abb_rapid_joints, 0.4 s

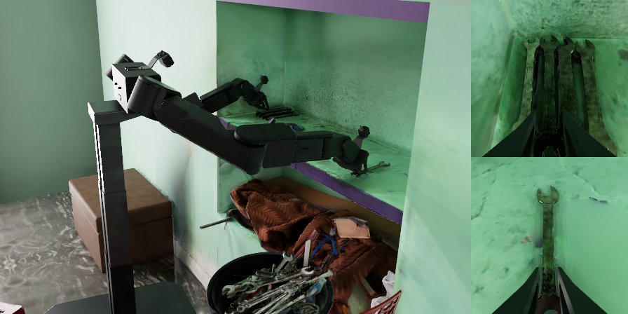R joints -64 56 65 -62 -75 13 38, 617 -430 23, 71 21 -67, 29 -96 0, 20. L joints 44 -26 -17 78 25 17 -68, 635 344 38, 74 12 -66, 16 -99 0, 29. Camera -327 -1708 626, 35 87 -34, 93 -37 0
T_ROB_R: MoveAbsJ [-63.6,56.0,64.9,-62.1,-74.9,13.1,37.7], vmax, fine, tool0;
T_ROB_R: g_MoveTo 20.3;
T_ROB_L: MoveAbsJ [44.1,-25.8,-17.1,77.7,25.1,17.4,-67.9], vmax, fine, tool0;
T_ROB_L: g_MoveTo 29.0;

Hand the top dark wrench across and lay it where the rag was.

T_ROB_R: MoveAbsJ [-63.2,56.0,65.0,-62.1,-74.8,13.1,37.1], vmax, fine, tool0;
T_ROB_R: g_MoveTo 34.0;
T_ROB_L: MoveAbsJ [43.6,-25.5,-17.2,77.4,25.1,17.4,-67.4], vmax, fine, tool0;
T_ROB_L: g_MoveTo 28.8;
